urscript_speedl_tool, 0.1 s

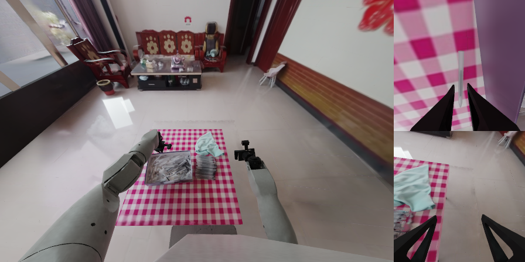R 338 718 429, 5 64 77, 99 -13 4, 89. L -312 867 509, 2 99 -12, -14 -11 -98, 25. Base. Camera 880, 0 75 66, 100 0 0

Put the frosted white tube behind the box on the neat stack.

speedl(in_tool([0.000, 0.000, 0.000, 0.00, 0.00, 0.00]), a=5) # right
rq_move(2) # right
speedl(in_tool([0.000, 0.002, 0.004, 0.00, 0.00, 0.00]), a=5) # left
rq_move(252) # left
set_base([0.000, 0.000, 0.00])
